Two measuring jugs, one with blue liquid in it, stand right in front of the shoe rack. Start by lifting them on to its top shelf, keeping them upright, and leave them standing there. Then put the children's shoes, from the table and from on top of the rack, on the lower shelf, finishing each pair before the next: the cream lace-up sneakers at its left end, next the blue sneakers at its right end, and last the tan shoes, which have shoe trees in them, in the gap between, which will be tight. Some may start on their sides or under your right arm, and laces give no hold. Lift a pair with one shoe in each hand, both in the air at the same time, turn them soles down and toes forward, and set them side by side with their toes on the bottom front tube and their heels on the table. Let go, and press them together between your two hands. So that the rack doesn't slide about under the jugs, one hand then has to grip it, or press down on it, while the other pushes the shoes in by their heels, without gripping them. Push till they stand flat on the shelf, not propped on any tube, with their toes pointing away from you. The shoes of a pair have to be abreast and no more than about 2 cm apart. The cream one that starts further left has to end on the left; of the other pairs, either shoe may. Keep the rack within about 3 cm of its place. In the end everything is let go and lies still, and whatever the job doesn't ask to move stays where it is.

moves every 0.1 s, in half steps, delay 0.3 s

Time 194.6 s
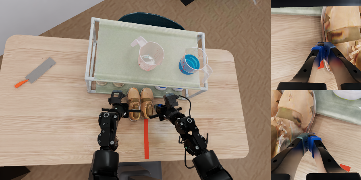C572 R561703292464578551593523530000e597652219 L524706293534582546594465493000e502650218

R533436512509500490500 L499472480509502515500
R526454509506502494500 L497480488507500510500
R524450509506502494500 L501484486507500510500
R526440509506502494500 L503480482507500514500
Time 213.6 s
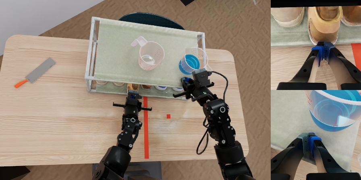C572 R576667312476564573595500532000e608648228 L530709307507563577599501490000e507649226

R500500500500500500500 L500500500500500500500
R500500500500500500500 L500500500500500500500
hold
L506488504
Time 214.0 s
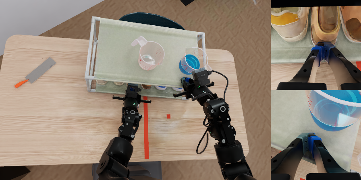C572 R576667312476566571595499532000e608648228 L531707312507561579600500491000e509648231

hold
hold
hold
R502476498 L497492474
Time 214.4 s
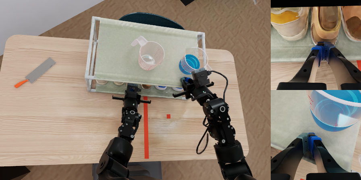C572 R576667312476565572595500532000e608648228 L531707312507562578600500491000e509648230

R502450498 L497482446
R511454477502500500514 L484486425498502500514
R524466457508502502514 L472494420496502502507
R522484467506502500511 L475500449
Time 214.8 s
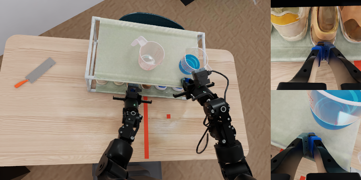C572 R576666311476569569595500532000e608648228 L531704310506560580600500492000e507649228

R524504459502502500521 L462496462498500502513
R527504451504502500520 L444488467500500500517
R531508442502504500512 L432484464500498500510
R531514442500504500523 L428486464498498502520
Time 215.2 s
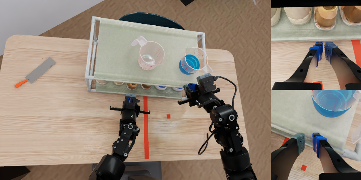C572 R579663304476570568595500533018e612647222 L528702299507561579600500491009e499649216

R533518446500502498522 L430484466498500500519
R533518450498502498513 L430484468498500502511
R535518448496502496516 L430482468498498504521
R535518446496502496515 L434480468498498502520
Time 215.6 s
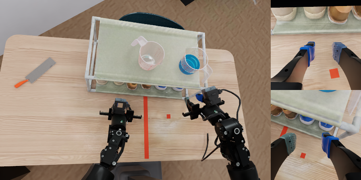C572 R585667291478571567595501530054e617644210 L516698293508561579600498492040e490645209

R533518446494502496508 L437480471498500502511
R522510465 L457488478
R509498488 L465490482498500504511
R502490504508500500500 L469488484498500502511
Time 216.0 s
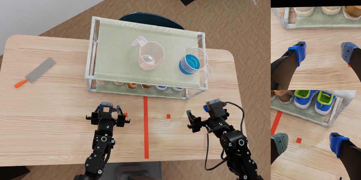C572 R591672282481575563596500528069e620641201 L505694288507561579600498493059e483641204

R499486510508500500500 L465488484498498502506
R497484512508500500500 L471490486
R497484512508500502500 L479492489
R497484512510500503500 L482492491
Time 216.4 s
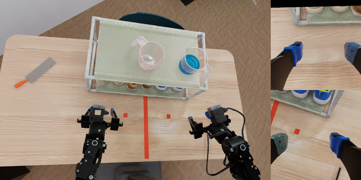C572 R593674277482578560596500528070e621638197 L498692285506562578600500493070e479636201

R499488510506500500500 L484494491
R500492506 L484496493
R500496504 L484494493
R500496504 L484494493
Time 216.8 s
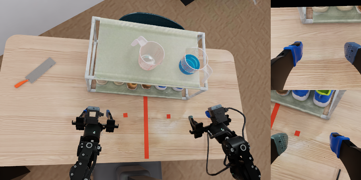C572 R593673278482576562596500528070e621638197 L494690283505563578600500494070e477634199

L490496495
L496500498
hold
hold
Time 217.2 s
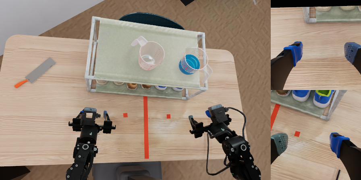C572 R593673278482576562596500528070e621638197 L491690282505563578600500494070e475632198

hold
hold
hold
hold
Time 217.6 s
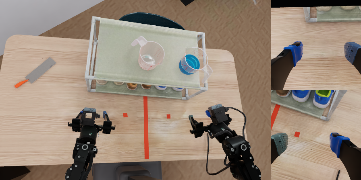C572 R593673279482576563596500528070e621638197 L491690282505563578600500494070e475632198

hold
hold
hold
hold
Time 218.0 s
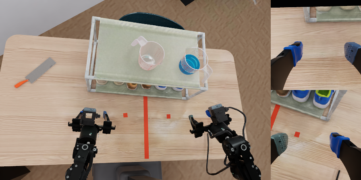C572 R593672279482576563596500528070e621638197 L492689282505563578600500494070e475632198

hold
hold
hold
hold
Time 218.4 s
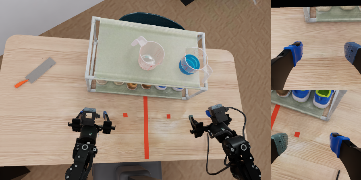C572 R593672279482576563596500528070e621638197 L491689282505563578600500494070e475632198

done
